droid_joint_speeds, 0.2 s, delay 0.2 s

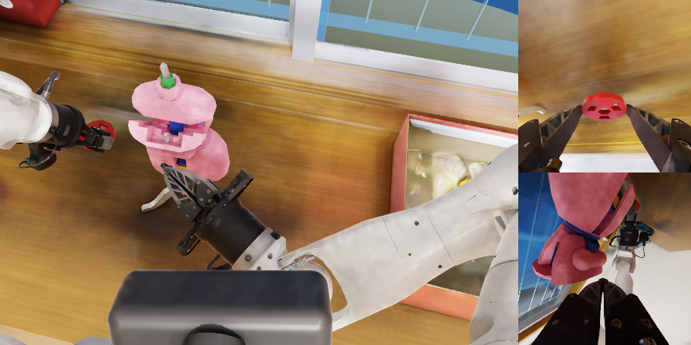R joints -12 -59 -39 -125 -153 3 69, 330 111 267, 65 73 19, -58 64 -51, 0. L joints -28 -53 82 -82 60 -8 15, 522 310 69, 42 -21 -88, 43 90 -2, 68. Camera 0 -25 854, 49 2 -87, 2 -100 -1

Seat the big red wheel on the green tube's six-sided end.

[0.00, 0.00, 0.00, 0.00, 0.00, 0.00, 0.00, 1.00, -0.69, -0.03, -0.01, -0.37, -0.80, -0.56, -0.61, 0.68]
